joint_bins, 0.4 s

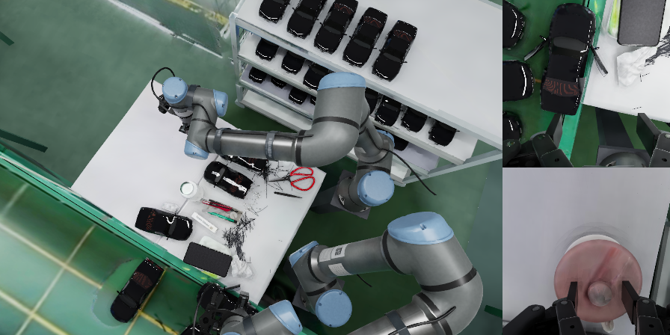R joints -78 -125 -78 -67 90 11, 715 -199 100, 0 -1 -100, 0 -100 1, 45. L joints -40 -60 -126 -84 90 42, 277 334 233, 0 0 -100, 12 -99 0, 74. Camera 352 75 1212, 7 -18 -98, -92 -40 0

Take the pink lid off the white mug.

128 128 128 128 128 128 0 128 128 128 128 128 128 218
